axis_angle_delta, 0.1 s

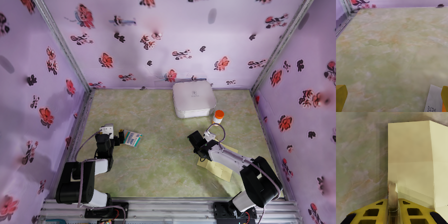R 300 -184 40, 44 -19 -88, -42 -91 -1, 8. L 387 337 75, 91 13 -40, 11 -99 -6, 93. Camera -83 17 985, 55 0 -83, 0 -100 0

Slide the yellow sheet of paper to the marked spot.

right position: 0.4 2.8 0.8; rotation: -0.59 -0.25 0.77 1.7; gripper: 0.4
left position: 0.0 0.0 0.0
